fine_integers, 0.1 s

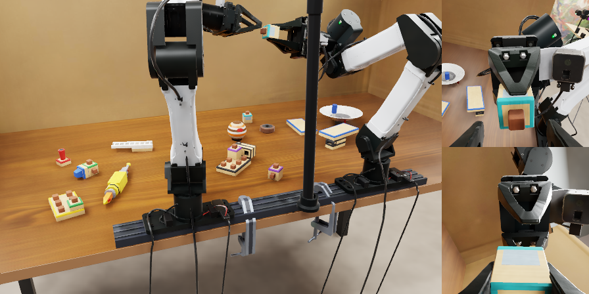R 204 -37 383, 3 98 21, 27 -21 94, 31. L 211 15 403, -4 -98 -20, -97 0 23, 46. Camera -722 420 517, 87 -30 -40, -33 -95 -1
20423,-3676,38328,-2845,-18306,-22859,3123,21144,1499,40279,14408,-11816,9179,4558

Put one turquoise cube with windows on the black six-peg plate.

20419,-3675,38328,-2844,-18305,-22857,0,21070,588,38977,14894,-11471,8748,4538
